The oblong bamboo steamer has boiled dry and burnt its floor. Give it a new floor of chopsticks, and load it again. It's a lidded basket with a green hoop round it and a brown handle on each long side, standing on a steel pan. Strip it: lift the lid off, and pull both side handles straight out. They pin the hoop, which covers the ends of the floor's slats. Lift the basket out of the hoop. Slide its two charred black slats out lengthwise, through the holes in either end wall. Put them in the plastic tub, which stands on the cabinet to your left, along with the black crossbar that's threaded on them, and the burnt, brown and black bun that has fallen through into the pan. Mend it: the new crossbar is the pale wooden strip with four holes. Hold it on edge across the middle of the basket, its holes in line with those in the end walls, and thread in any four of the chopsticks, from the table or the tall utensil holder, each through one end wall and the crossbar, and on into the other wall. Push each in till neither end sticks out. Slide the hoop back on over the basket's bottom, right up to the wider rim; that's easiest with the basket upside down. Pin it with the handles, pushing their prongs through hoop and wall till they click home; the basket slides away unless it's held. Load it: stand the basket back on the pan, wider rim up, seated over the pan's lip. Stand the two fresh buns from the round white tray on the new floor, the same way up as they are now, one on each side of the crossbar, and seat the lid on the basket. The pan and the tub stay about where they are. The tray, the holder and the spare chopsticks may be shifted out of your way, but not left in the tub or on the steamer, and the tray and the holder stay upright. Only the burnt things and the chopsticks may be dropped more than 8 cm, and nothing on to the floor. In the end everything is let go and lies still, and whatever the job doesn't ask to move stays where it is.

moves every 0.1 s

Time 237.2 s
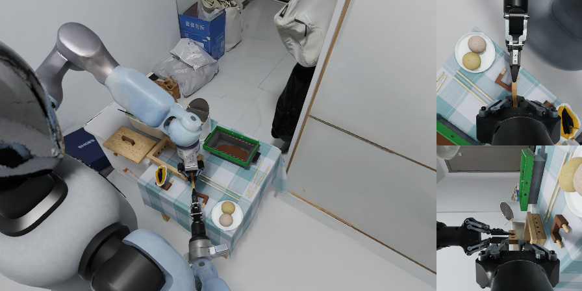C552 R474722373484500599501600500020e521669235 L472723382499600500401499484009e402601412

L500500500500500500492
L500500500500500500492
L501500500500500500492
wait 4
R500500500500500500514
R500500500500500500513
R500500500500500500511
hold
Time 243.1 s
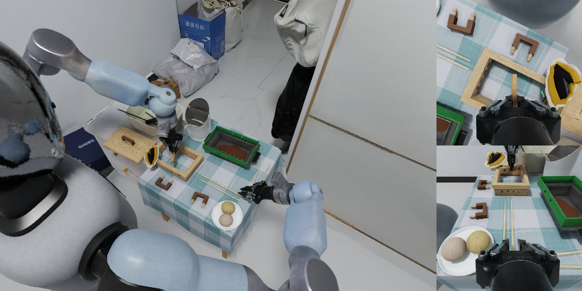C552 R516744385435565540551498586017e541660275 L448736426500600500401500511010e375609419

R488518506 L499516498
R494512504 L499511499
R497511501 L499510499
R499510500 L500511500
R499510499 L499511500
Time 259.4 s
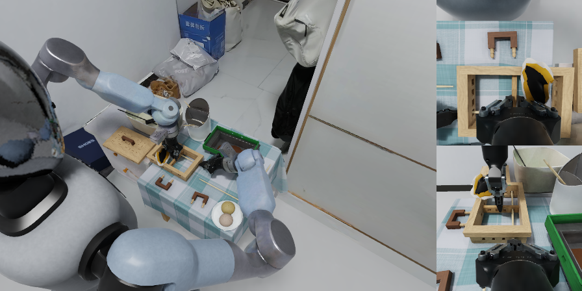C552 R474746419434564539551500586001e528674301 L448747426499600501415499552010e378616419

R520491487
R528489482
R526489482
R523492480
R522496477
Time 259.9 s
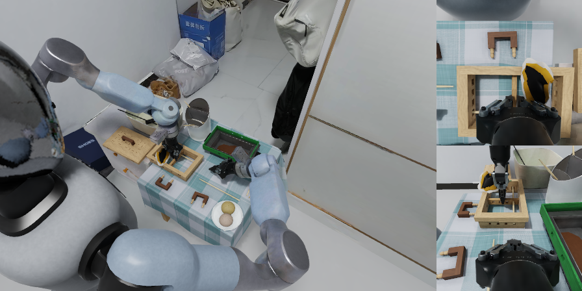C552 R485743411434564540551500586001e533671294 L448747426499600501415499552010e378616419

R522497476
R521497476e505498476
R521497476e504498477
R521497476
R522497476
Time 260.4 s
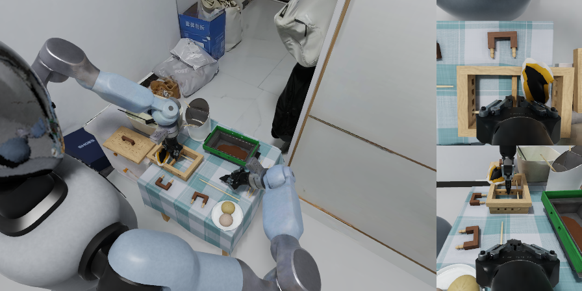C552 R498741398434564539551500586001e536668282 L448747426499600501415499552010e378616419

R522497477501500499500
R522497476
R521497476
R513498486
R511498487e499500492
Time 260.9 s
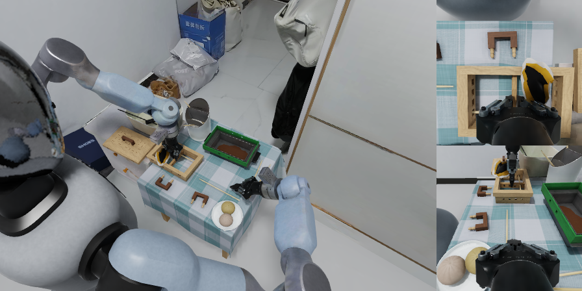C552 R507741388435565540551499586001e539664274 L448747426499600501415499552010e378616419

R512497486e499500490
R516499484
R509499491
R507499493
R506499493
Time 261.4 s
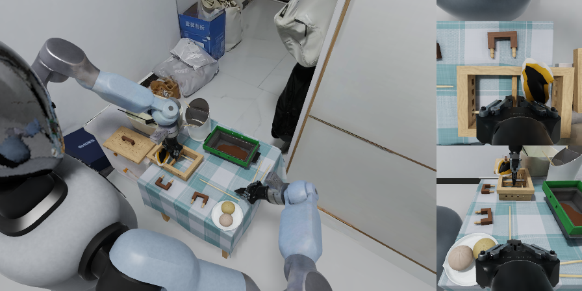C552 R512740382435565540551498586001e539663269 L448747426499600501415499552010e378616419

R508499492
R506499493
R506499494
R505499494
R505499495
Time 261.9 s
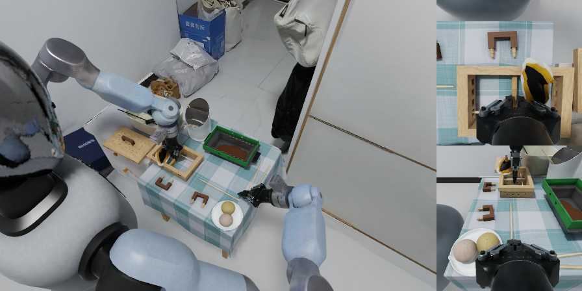C552 R515740379435565540551498586001e539662268 L448747426499600501415499552010e378616419

R505499495
R504499496500499500500
R503499497
R502499500
hold
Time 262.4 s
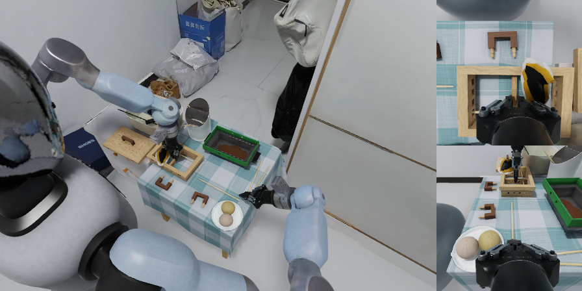C552 R516740378435565539551499586001e539662267 L448747426499600501415499552010e378616419

hold
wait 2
R495508503500500500515
R491515505500500500515
R491514503499500501510
R494512501
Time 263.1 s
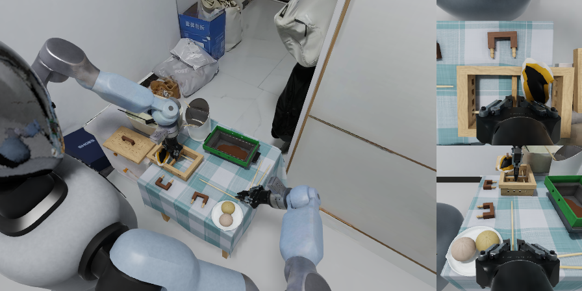C552 R514744380434565539550499586015e538664269 L448747426499600501415499552010e378616419

R496511502
R494511502
R495510501
R497508500
R498507499
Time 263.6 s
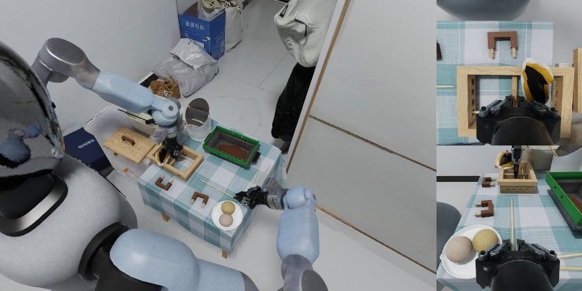C552 R512747381434565539550499586015e537666271 L448747426499600501415499552010e378616419

R499508499
R499508499
R499508499
R499506499
R499504499
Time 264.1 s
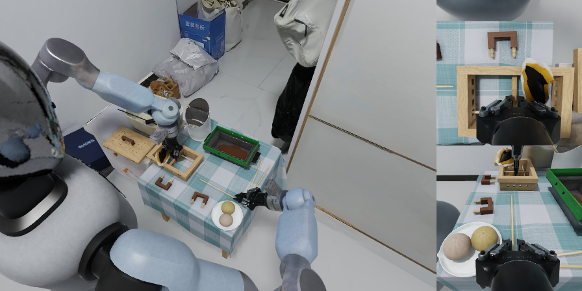C552 R512750381434565539551499586015e537667272 L448747426499600501415499552010e378616419

R499502499
R499502499
R499502499
R499502499
R499502499
R499501499
R499501499
hold
hold
R499501499
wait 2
R500501499500500500485
R500501499500500500485
R500501499500500500492
